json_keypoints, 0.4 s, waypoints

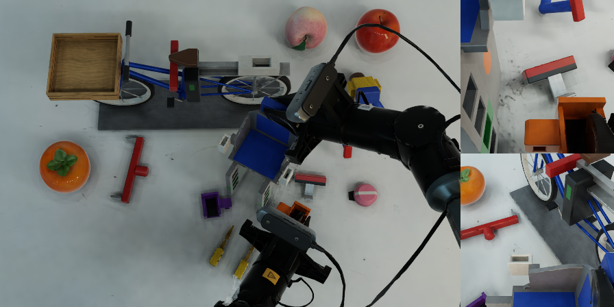R 441 -66 181, 40 75 -53, 88 -48 -2, 14. L 303 -117 54, 74 -44 -51, -50 -87 2, 5. Camera 96 -8 934, 34 1 -94, 2 -100 0
{"right": {"points": [392.8, -156.4, 244.4, 425.9, -58.3, 181.3, 455.6, -74.6, 180.7]}, "left": {"points": [214.1, -63.8, 115.1, 296.9, -127.3, 54.4, 309.1, -106.0, 53.9]}}

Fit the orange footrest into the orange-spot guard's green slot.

{"right": {"points": [399.7, -161.1, 239.8, 442.7, -68.3, 176.4, 459.8, -78.5, 176.2]}, "left": {"points": [224.2, -55.9, 117.6, 308.7, -117.1, 57.6, 318.6, -99.8, 57.1]}}
